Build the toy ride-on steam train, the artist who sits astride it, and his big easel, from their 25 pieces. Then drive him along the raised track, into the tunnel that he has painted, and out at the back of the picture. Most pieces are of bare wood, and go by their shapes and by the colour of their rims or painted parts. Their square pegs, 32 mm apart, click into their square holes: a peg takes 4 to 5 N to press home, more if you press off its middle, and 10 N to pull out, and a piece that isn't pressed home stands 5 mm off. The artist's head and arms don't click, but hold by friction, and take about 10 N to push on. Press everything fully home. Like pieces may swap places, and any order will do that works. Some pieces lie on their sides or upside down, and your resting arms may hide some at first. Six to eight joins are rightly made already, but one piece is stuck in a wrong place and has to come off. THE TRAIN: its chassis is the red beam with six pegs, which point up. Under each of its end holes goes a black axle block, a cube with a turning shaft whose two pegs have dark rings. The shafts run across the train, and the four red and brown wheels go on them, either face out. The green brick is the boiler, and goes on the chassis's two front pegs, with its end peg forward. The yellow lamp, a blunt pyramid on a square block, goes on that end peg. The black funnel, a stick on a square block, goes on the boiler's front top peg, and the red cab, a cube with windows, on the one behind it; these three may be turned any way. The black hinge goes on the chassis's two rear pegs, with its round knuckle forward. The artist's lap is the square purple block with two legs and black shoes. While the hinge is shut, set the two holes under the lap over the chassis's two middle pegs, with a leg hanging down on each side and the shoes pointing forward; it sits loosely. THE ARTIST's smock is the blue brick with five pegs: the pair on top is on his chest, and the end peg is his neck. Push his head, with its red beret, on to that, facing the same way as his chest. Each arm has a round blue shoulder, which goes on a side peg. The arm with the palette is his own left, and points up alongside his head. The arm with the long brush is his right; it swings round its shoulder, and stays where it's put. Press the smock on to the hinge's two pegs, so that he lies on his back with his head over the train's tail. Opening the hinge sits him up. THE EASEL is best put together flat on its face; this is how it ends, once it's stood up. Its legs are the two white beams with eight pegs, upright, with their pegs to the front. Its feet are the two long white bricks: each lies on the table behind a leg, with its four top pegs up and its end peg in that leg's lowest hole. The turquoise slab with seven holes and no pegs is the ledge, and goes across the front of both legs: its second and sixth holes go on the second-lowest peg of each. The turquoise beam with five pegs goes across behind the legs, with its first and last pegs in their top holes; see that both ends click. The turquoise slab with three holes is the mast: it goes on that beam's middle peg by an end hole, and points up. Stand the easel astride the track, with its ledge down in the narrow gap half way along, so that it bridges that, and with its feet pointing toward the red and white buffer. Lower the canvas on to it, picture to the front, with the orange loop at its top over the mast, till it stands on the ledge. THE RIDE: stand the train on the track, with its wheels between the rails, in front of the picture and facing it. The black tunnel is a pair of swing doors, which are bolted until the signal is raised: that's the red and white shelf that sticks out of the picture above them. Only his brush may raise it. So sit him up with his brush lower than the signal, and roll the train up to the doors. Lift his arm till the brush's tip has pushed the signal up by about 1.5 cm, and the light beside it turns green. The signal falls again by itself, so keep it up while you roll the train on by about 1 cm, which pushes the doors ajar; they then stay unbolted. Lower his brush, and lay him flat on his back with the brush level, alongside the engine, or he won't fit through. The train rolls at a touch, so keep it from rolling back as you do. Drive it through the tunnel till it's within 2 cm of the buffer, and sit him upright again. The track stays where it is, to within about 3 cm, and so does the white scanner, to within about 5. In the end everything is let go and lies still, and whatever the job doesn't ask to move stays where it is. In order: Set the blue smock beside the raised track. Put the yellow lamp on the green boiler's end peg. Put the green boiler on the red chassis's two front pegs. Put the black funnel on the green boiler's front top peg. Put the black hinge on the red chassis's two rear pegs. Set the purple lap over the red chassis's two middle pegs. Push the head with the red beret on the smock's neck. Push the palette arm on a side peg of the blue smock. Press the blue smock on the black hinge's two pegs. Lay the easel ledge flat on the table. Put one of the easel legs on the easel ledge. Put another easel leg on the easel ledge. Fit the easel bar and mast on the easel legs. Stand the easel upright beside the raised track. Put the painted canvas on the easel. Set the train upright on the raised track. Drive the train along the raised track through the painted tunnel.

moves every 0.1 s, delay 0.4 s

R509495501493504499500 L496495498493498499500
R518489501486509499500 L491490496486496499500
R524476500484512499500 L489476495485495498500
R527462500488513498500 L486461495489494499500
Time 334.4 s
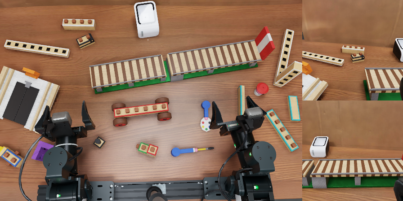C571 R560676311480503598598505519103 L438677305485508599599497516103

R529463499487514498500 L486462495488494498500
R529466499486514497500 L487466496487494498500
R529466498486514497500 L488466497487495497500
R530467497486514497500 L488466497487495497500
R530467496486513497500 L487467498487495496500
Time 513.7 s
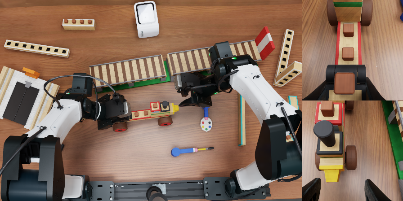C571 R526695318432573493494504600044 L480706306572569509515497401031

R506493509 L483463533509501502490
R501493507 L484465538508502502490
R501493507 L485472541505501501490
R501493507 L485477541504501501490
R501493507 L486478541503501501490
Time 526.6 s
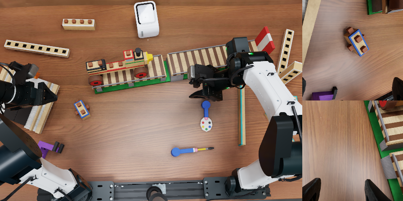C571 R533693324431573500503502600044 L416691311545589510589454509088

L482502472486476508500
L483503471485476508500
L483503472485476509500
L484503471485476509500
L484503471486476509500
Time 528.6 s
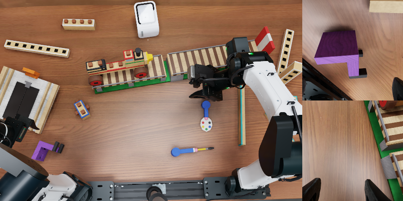C571 R533693324431573500503502600044 L407700280530595494534495594088

L494505491496499505500
L494502492496499505500
L493501492497500505500
L493500493497500505500
L493500493497500505500
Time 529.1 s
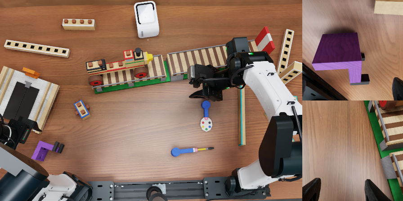C571 R533693324431573500503502600044 L408703280530595494533496594088

L493499493497500505500
L493499493497500505500
L493499493497500505500
L493499493497500505500
L493499493497500505500
L494499494497500504500
L496500495498500503500
L497500497
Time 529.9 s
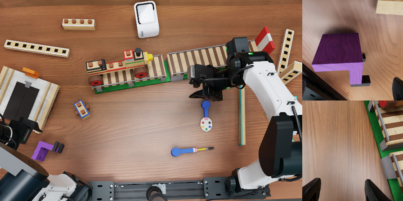C571 R533693324431573500503502600044 L408703279529595494533496594088

L498500498
hold
hold
hold
L501507498500499501500
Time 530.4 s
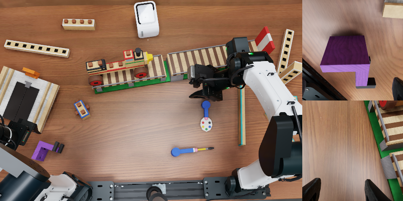C571 R533693324431573500503502600044 L406703278526596491533500594088

L503513497500498501500
L505516495500497500500
L504510496
L503508498
L502507500
L503508500
L503508499
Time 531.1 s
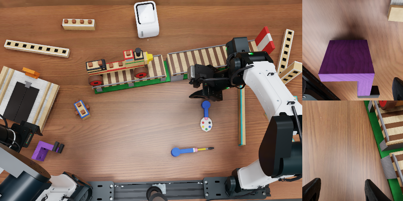C571 R533693324431573500503502600044 L407708277525597492531500595088

L503509499
L504509499
L504507500
L503504500
L502502501
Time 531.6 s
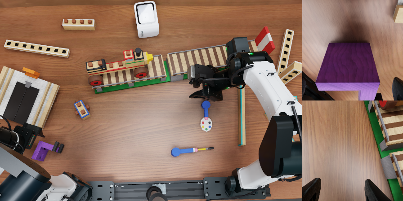C571 R533693324431573500503502600044 L408711276524597493530499595088

L502502501
L502502501
L502502501
L502502501
L502502501
L501502501
L501502500
L501502500
L501502501
L502502501
L501502500
L501502500
L501502500
L502502501
L502502501
L501502500
L501502500
L501502500
L501502500
L502502500
L502502501
L501502500
L501502500
L501501500499500499460
L501501501499500499460
L501501500499500499460
L500502500499500499460
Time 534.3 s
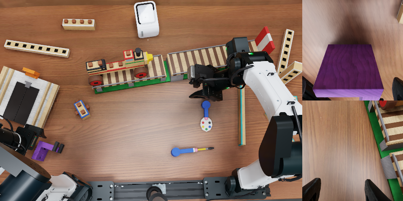C571 R533693324431573500503502600044 L408712276524597493530500596088

L500501500499500499460
L501501500499500499460
hold
hold
hold
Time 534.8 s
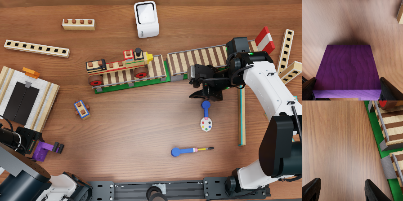C571 R533693324431573500503502600044 L408712276524597493529500596061

hold
L500486500
L500471500
L495462510502506506490
L485459524507511516490
L486459530509516520490
L489460529509517520490
L491462528509517520490
L493462528509517520490
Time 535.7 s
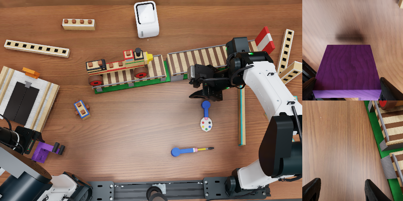C571 R533693324431573500503502600044 L409705278523597491534501594061

L494462530510517521490
L495462531511517521490
L496462533512517521490
L497461534513517521490
L500461536514517521490
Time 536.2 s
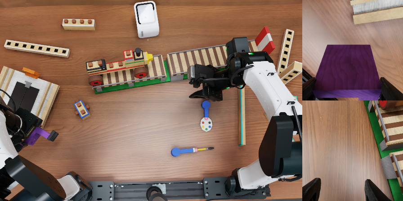C571 R533693324431573500503502600044 L409694288500600497554503584061

L502461536515517521490
L505460536516516520490
L507460536516515520490
L511461536517515519490
L513462535517514518490
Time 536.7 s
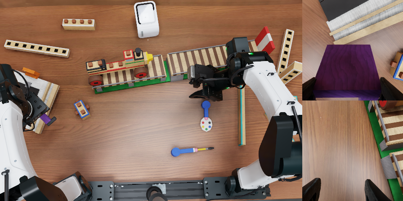C571 R533693324431573500503502600044 L411686302478597514571506570061

L508471522512510513490
L511475519511509512490
L515475522513510513490
L515478518511509511490
L517481516511508510490
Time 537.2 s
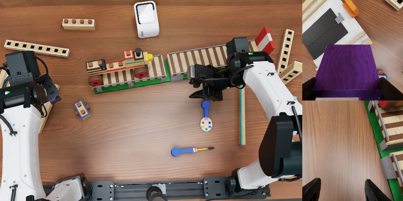C571 R533693324431573500503502600044 L418676317466585539583508556061

L519481519513508510490
L519482516512508509490
L521482514512508509490
L525482516514508509490
L524483514513507508490
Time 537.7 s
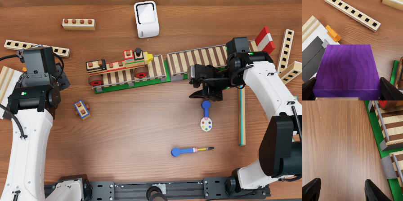C571 R533693324431573500503502600044 L426670328463573557588508546061

L526486511513507508490
L528486511514507507490
L528487509513507506490
L530489506514506505490
L533492505515506504490
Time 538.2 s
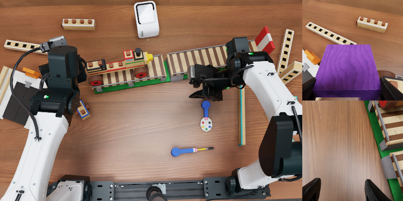C571 R533693324431573500503502600044 L438667336466559573593508537061

L533495503513506504490
L532499499512506503490
L531503496512505502490
L530508495510505502490
L522509495507503502490
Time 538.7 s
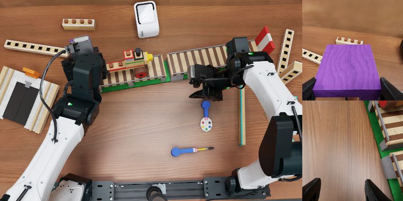C571 R533693324431573500503502600044 L454665342475541588597503526061

L511513497503501503490
L503514498502499503490
L500514498501499503490
L499512498500499503490
L500509498
